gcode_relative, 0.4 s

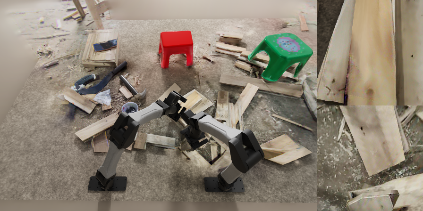R 200 -121 46, -2 -2 -100, -86 -51 3, 74. L 399 -55 35, 45 -41 -80, -68 -74 0, 72. Camera -154 13 986, 55 2 -83, 1 -100 -2

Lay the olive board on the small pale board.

T1 G91 G1 X-0.6 Y-0.6 Z-1.1 A-0.2 B0.2 C0.2 S74.0
T2 G91 G1 X0.8 Y0.5 Z0.0 A0.0 B0.0 C0.0 S74.0
